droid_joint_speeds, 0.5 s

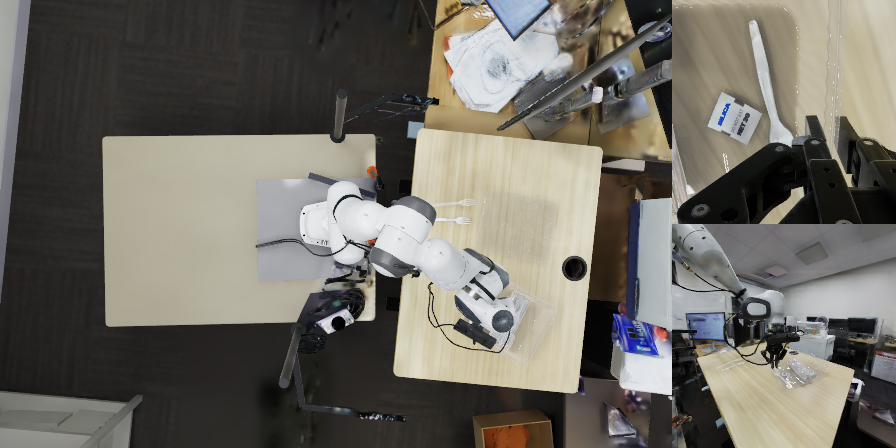R joints 4 11 -37 -130 12 139 -100, 443 -292 84, 0 0 -100, -86 51 0, 15. Camera -66 0 2023, 2 0 -100, 100 -2 2

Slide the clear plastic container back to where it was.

[0.00, 0.00, 0.00, 0.00, 0.00, 0.00, 0.00, 0.89]
